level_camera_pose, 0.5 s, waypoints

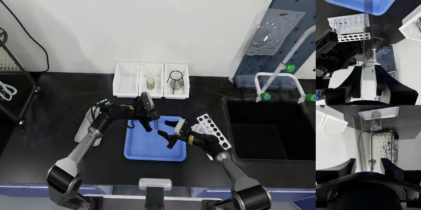R 45 790 398, -85 25 46, -48 -1 -88, 45. L 5 728 431, 73 61 31, -36 -5 93, 19. Camera 1052, 2 83 55, 100 -2 0
R511698349415525546452499412045 L501682358573561531464495593019

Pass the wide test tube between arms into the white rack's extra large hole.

R512691352416520551448501415044 L501682358573561531464495593006
